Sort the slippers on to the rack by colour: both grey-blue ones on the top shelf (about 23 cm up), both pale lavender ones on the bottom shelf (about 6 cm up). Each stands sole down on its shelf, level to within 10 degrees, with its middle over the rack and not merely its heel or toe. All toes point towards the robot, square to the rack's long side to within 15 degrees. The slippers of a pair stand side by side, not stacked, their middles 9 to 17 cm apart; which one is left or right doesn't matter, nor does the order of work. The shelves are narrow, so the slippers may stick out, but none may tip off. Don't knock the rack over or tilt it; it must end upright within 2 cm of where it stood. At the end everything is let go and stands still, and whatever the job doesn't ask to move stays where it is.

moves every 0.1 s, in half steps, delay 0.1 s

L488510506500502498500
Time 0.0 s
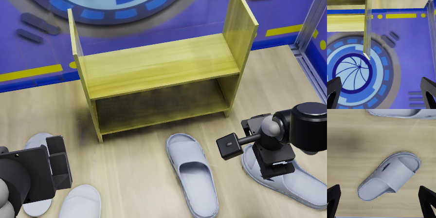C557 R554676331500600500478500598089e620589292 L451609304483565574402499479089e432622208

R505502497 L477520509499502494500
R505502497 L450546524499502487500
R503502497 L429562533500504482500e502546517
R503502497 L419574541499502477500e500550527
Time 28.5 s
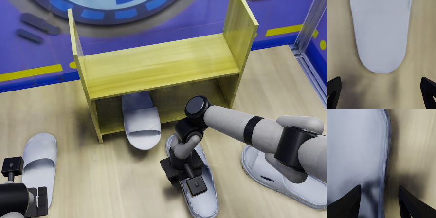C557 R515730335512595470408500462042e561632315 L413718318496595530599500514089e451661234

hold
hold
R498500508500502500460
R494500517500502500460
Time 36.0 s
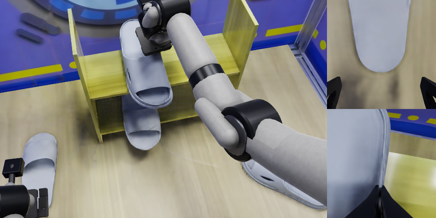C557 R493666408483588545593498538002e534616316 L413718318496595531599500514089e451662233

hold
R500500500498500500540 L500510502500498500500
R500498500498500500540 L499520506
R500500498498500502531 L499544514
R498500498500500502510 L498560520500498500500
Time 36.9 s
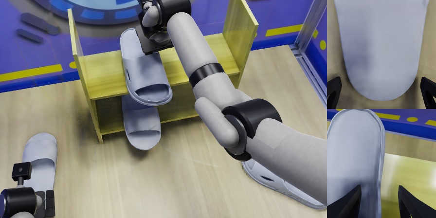C557 R493665409483587545593498538042e534617315 L412733322495595530599500515089e455664240

R500484502510496502500 L499506506
R500484498512496501500
R504482493516492502500
R506478491522490501500
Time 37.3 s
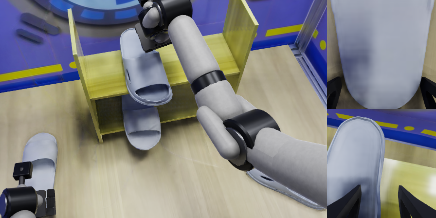C557 R493661409481583552591495541042e536624314 L412735323495595531599500515089e456664241

R512472482530480496500
R517468471533472489500
R516474483529460480500
R516480500523452472500
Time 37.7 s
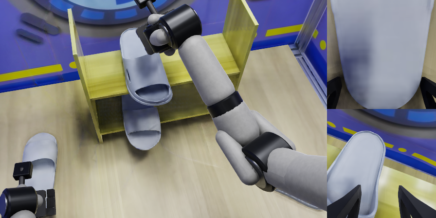C557 R493653405474571565582481554042e548635312 L412735323495595531599500515089e456664241

R515474514523448468500
R510462519526448467500
R509470506522446466500
R511478498520446466500
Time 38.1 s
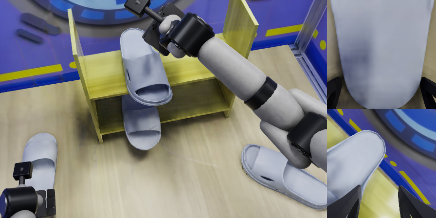C557 R493649405465568564550456574042e568627318 L412735323495595531599500515089e456664241

R521488486517448463500
R522490474515448462500
R521492453512446466500
R527500443510444465500
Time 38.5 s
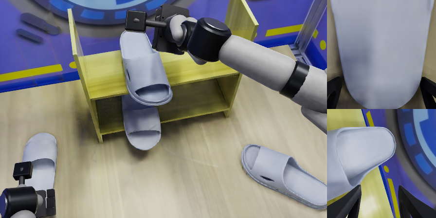C557 R495649400459572556506441581042e582612319 L412735323495595531599500515089e456664241

R533516423504444464500
R538522412500444463500
R536530403499442467500
R536536403499442469500
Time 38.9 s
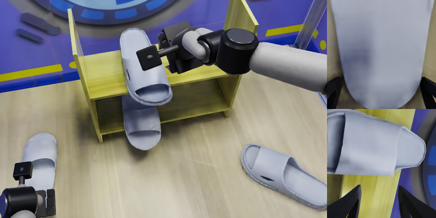C557 R501653384458582540459444572042e594601315 L412735323495595531599500515089e456664241

R534554403496442472500
R528562402495440476500
R522574409494438480500
R515582413496434483500
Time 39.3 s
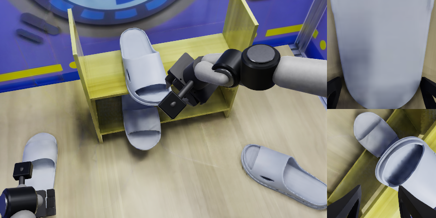C557 R507664365461590521423456547042e601597311 L412735323495595531599500515089e456664241

R512596429497436487500
R504610429496434491500
R492604443497440497500
R484596451498446502500
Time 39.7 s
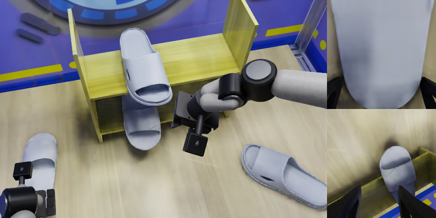C557 R510683352465594503407465507042e600602312 L412735323495595531599500515089e456664241

R483566467499462504500
R485542474497476503500
R488514489500488502500
R491502496
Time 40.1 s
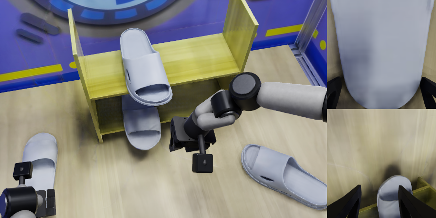C557 R509696347465594495408465486042e595610314 L412735323495595531599500515089e456664241

R493500494
R495500495
R495500495
R495500495
R495500495
R497500495
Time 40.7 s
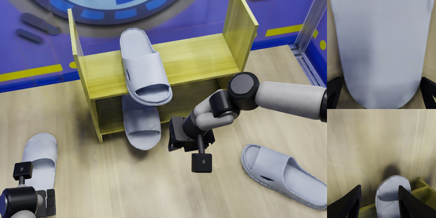C557 R509696347465593494408464485042e594610314 L412735323495595531599500515089e456664241

R497498497
hold
hold
L500500500500500500460
L500500500500500500460
